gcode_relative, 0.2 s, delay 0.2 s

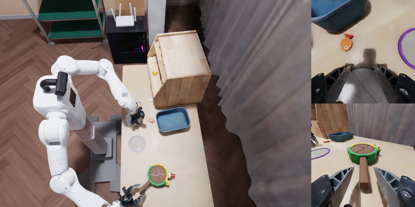R 400 -482 52, 75 54 -38, 58 -82 0, 51. L 420 1 17, 30 -17 -94, -51 -86 0, 57. Camera 472 -586 1431, 5 46 -89, 100 -9 1

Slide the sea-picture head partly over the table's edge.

T1 G91 G1 X0.0 Y0.0 Z0.0 A0.0 B0.0 C0.0 S50.2
T2 G91 G1 X-1.2 Y0.0 Z-3.3 A0.0 B0.2 C0.0 S55.7
